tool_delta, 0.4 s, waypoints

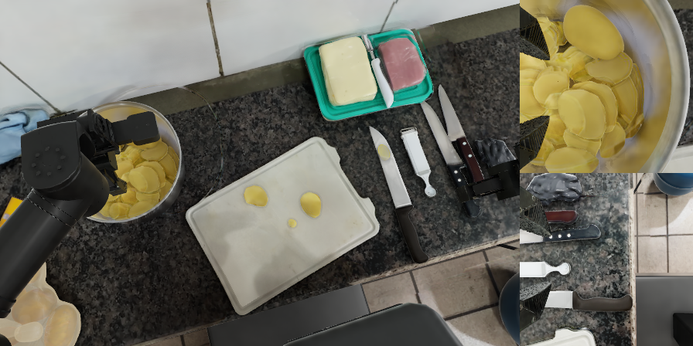R 416 797 140, 0 100 0, -97 0 -25, 55. L -299 878 203, -1 100 0, 27 0 -96, 66. Camera 958, 0 98 22, 100 0 0

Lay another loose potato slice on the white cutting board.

R500500500500500500501 L501500519500500500499
